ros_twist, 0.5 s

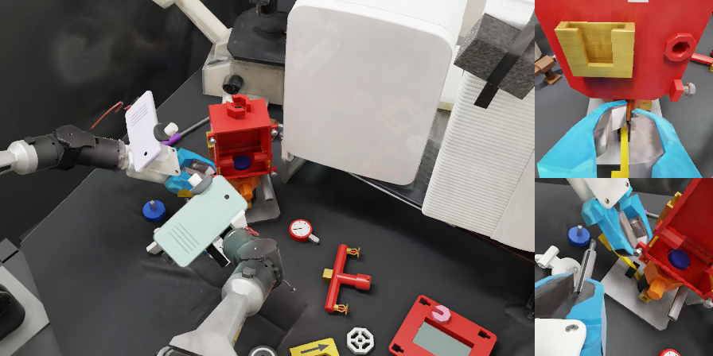R 324 -13 129, 43 69 -58, 90 -27 34, 13. L 441 63 99, 62 -60 -50, -70 -72 0, 9. Camera -191 -482 1119, 53 34 -78, 54 -84 0

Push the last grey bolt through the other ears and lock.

right_twist: {linear: {x: 0.062, y: -0.025, z: -0.025}, angular: {x: 0.29, y: 0.35, z: -0.55}}
right_gripper: {position: 0.000}
left_twist: {linear: {x: 0.000, y: 0.000, z: 0.000}, angular: {x: 0.00, y: 0.00, z: 0.00}}
left_gripper: {position: 0.000}
